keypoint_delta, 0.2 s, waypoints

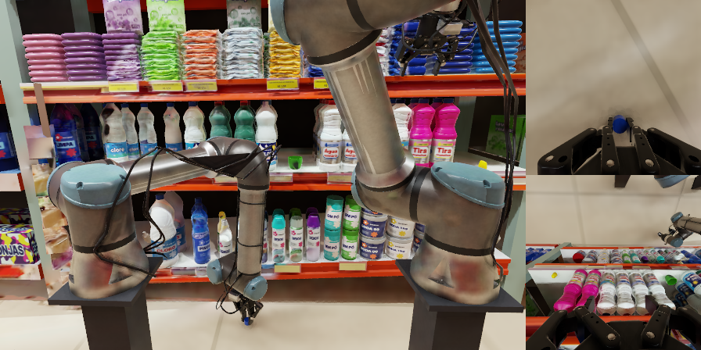R 443 -52 910, 2 87 49, -100 1 3, 88. L -74 840 1004, -1 100 0, -84 -1 54, 27. Camera 866, 0 25 97, 100 2 0

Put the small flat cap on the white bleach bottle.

L502489501522500486477500515
